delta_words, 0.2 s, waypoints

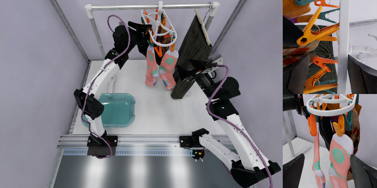R 188 426 404, -50 -29 81, 85 1 53, 69. L 26 399 620, 51 -3 86, 11 -99 -10, 59. Camera 865, -3 87 49, 100 3 0

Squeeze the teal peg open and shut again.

R up 4 near 2 tipaway 1 open 1 L up 19 near 10 tipaway 2 cw 1 tipright 1 open 11
